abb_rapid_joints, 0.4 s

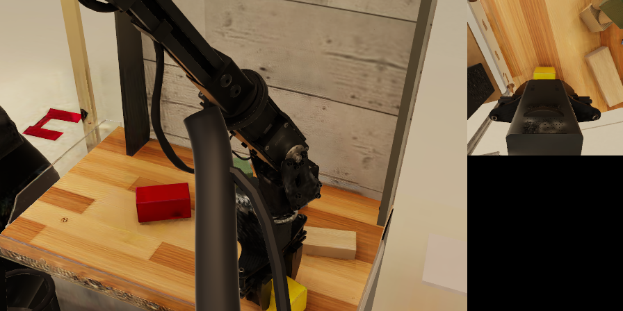R joints -29 13 42 1 37 -102, 216 -122 26, -1 0 -100, 95 -31 -1, 29. Camera -144 -227 453, 75 30 -59, 37 -93 0
MoveAbsJ [-29.1,12.6,41.9,0.9,36.5,-102.2], vmax, fine, tool0;
g_MoveTo 29.1;

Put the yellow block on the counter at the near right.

g_MoveTo 45.9;
